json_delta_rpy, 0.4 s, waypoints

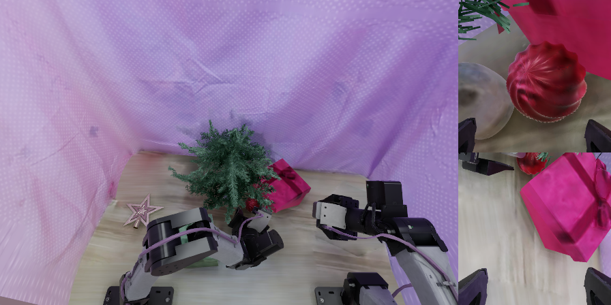R 192 -227 189, 49 49 -72, 87 -16 47, 63. L 265 -22 34, 92 0 -38, -20 -85 -48, 74. Camera -101 19 828, 64 3 -77, 1 -100 -3

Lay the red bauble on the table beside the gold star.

{"right": {"position": {"x": 0.0, "y": 0.0, "z": -0.2}}, "left": {"position": {"x": 4.5, "y": -12.5, "z": -0.8}, "rotation": {"roll": -2.2, "pitch": 1.0, "yaw": -1.5}}}
